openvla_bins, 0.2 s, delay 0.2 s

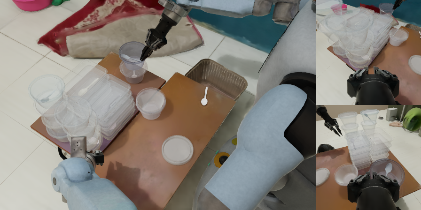R -61 -182 1326, -57 78 26, -60 -61 52, 8. L -210 156 1127, -1 -7 100, 100 -1 1, 19. Camera 1143, 0 -59 -81

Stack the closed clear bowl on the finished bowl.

128 134 136 128 129 129 7 128 128 128 128 128 128 45
